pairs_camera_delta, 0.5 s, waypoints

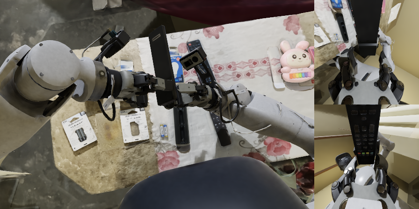R 32 -30 624, -75 -8 -66, -65 29 70, 51. L 0 -31 594, 74 7 67, 66 -27 -70, 67. Camera 898, 0 -23 -97

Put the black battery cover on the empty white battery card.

R: position x=+0 y=+0 z=+0 rotation rx=-0.1 ry=+0.0 rz=+0.0 grip=-41 | L: position x=+9 y=+0 z=+9 rotation rx=-0.2 ry=-0.5 rz=+0.1 grip=-1
